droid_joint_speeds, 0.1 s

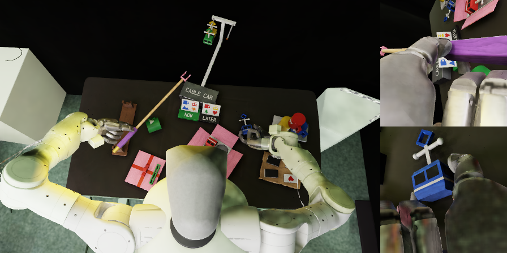R joints 38 -54 29 76 101 -45 -28, 468 -241 35, 85 30 -43, 38 -92 11, 57, tips -38 -63 203, -35 -128 203, -15 -76 100, 4 -80 92, 22 -87 79. L joints 137 -63 -78 94 10 32 -18, 387 267 201, -15 -97 -19, 29 14 -95, 16, tips -31 92 191, -31 117 192, -12 79 98, 5 80 91, 25 86 80. Camera 5 4 1310, 34 2 -94, 4 -100 -1

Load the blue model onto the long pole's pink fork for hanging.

[0.28, -0.03, -0.44, -0.11, 0.05, 0.10, -0.17, 0.37, 0.000, 0.000, 0.000, 0.000, 0.000, 0.000, 0.000, 0.000, 0.000, 0.000, 0.000, 0.000, 0.000, 0.000, 0.000, 0.00, 0.00, 0.00, 0.00, 0.00, 0.00, 0.00, 1.00, 0.000, 0.000, 0.000, 0.000, 0.000, 0.000, 0.000, 0.000, 0.000, 0.000, 0.000, 0.000, 0.000, 0.000, 0.000]
